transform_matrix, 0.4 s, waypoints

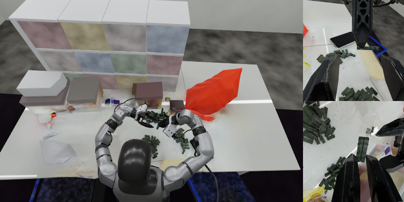R 286 -76 245, 3 68 -73, 29 69 66, 11. L 298 -38 246, -25 -93 -26, -96 21 18, 52. Camera -110 -48 1073, 55 3 -83, 7 -100 1
right matrix: -0.956 0.293 0.030 0.286 0.234 0.694 0.681 -0.076 0.179 0.658 -0.732 0.245; gripper: 0.011
left matrix: 0.113 -0.962 -0.251 0.298 -0.296 0.208 -0.932 -0.038 0.949 0.179 -0.261 0.246; gripper: 0.052

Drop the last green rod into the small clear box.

right matrix: -0.960 0.276 0.039 0.288 0.223 0.674 0.704 -0.073 0.168 0.685 -0.709 0.257; gripper: 0.000
left matrix: 0.108 -0.960 -0.260 0.298 -0.281 0.221 -0.934 -0.039 0.953 0.174 -0.246 0.250; gripper: 0.053
